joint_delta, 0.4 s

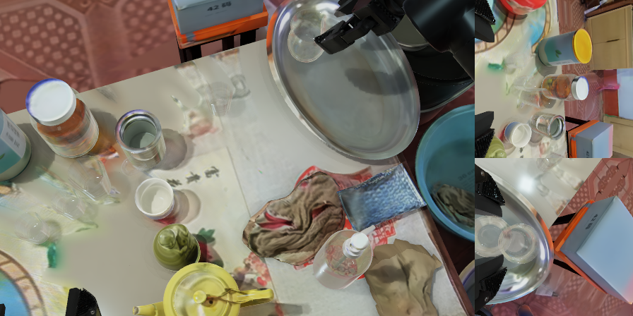R joints -55 -37 40 -70 -13 60 47, 629 -311 138, 40 30 -87, 60 -80 0, 48. L joints 21 17 18 -161 46 80 18, 367 229 207, 79 -11 -61, -15 -99 -2, 82. Camera 188 25 977, 31 -12 -94, -36 -93 0

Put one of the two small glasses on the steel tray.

R497514463590500484458486
